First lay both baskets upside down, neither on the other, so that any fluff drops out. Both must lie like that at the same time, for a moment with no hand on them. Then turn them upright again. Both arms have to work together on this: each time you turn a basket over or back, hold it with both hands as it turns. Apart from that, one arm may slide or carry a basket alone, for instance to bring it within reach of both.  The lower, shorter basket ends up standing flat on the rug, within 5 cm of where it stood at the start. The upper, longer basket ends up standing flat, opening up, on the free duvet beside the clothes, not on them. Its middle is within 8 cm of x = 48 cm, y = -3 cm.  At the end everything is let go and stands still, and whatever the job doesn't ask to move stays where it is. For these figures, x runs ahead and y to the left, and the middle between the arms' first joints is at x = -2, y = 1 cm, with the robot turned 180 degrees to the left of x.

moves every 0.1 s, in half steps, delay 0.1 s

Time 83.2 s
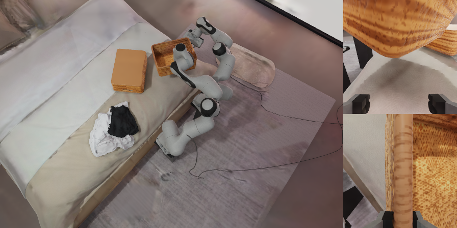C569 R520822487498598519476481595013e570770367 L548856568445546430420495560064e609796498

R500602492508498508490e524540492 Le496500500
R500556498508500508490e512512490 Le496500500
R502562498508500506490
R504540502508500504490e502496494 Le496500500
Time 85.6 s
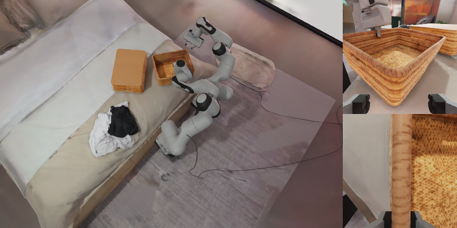C569 R520860483495598519477480595011e566769371 L547856568445546430420495560064e609795498

R508518506
R508516508
R510512508
R510510508
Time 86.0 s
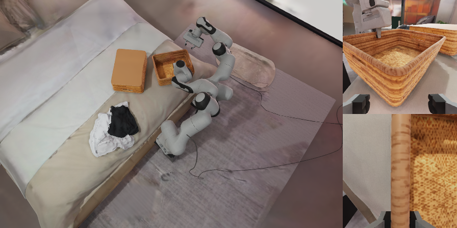C569 R520861483496598519477481595011e565767372 L547856568445546430420495560064e609795498

R510510506
R510510506
R510510506
R508510506
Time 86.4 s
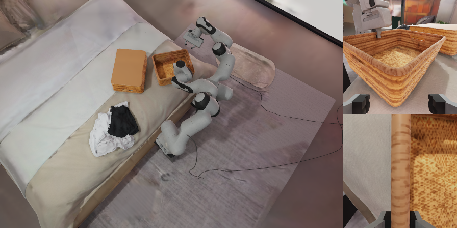C569 R520861483495598519477480595011e564767372 L547856568445546430420495560064e609795498

R506508504
R504504502
hold
hold
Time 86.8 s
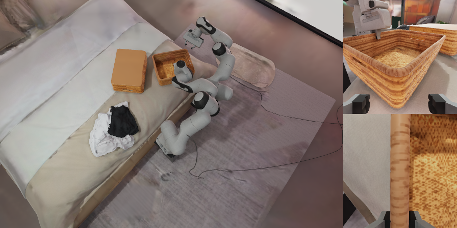C569 R521862484496598519476480595010e563767373 L547856568445546430420495560064e609795498

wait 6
R500500500500502500540
R500500500500502500540
R500484496500502500540
R500472488498500500522
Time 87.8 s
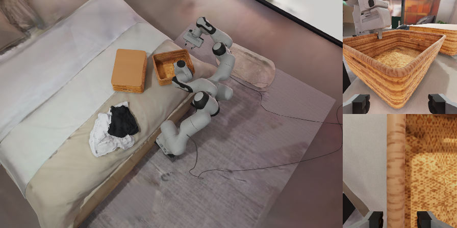C569 R521862484496598520476480595046e563766373 L547856568445546430420495560064e609795498

R492444478500498498505
R486420466502498496500
R464410446508492482510
R446412426512488470510
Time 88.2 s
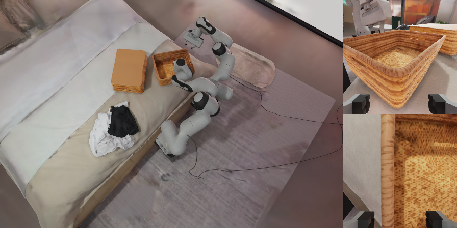C569 R520853485496597523475476594058e562762371 L547856568445546430420495560064e609795498

R422430412520484456506
R406446408528484446500
R396472410536482440500
R392492414540480436500
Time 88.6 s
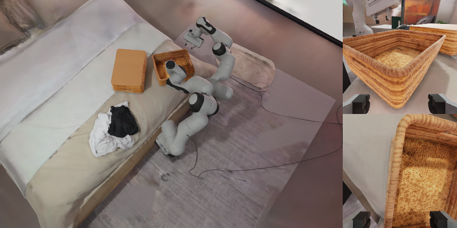C569 R507841477511593535461472588065e553748366 L547856568445546430420495560064e609795498

R388522430546480434500
R386542446548480436500
R396556464548482440500
R402560478546484446500
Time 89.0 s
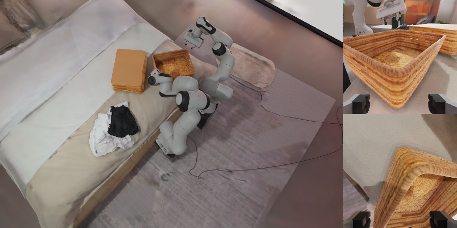C569 R489845468533576556441470575065e535738368 L547856568445546430420495560064e609795498

R426550488538488462500
R446542494528490476500
R472530500518496488500
R492524502510498496500
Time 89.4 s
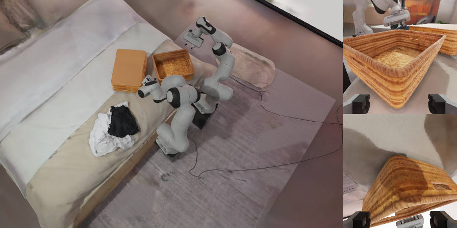C569 R476850465542556571428473564065e524740376 L547856568445546430420495560064e609795498

R500520502
R500516502
R496516502
R494514500504502504500
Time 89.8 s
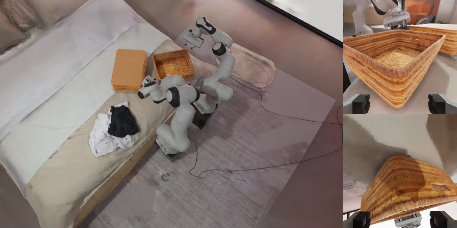C569 R477851466543554573427473563065e523741377 L547856568445546430420495560064e609795498

R494514498
R494512498
R494506500
R496500500
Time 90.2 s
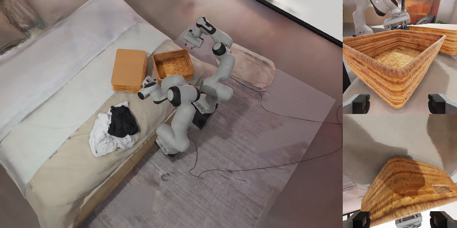C569 R476853465543553573428471563065e524742379 L547856568445546430420495560064e609795498

R496494502
R498492502
R500494502
R502496500
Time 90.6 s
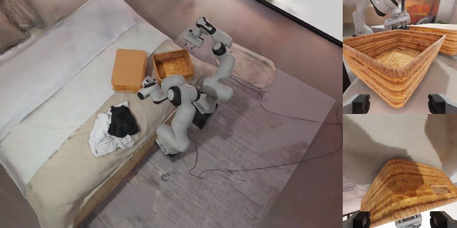C569 R476853465542553573428470563065e524743379 L547856568445546430420495560064e609795498

R504498500
R504498498
R504510502 L496510494
R504522504 L494520490498498498500
R506546508 L488544480
R506572514498498498500 L482562472
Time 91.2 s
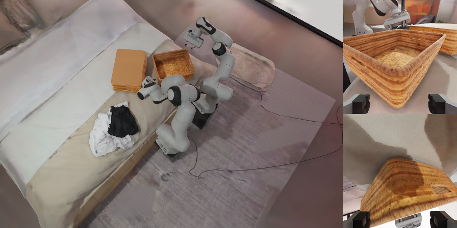C569 R476853466543553573428471563065e525744380 L547857567446546430420496560064e609796498

R504592520 L474580464
R502606524 L472588458498498498500
R504592528 L472574456
R508574532496500500500e498556546 L476556456
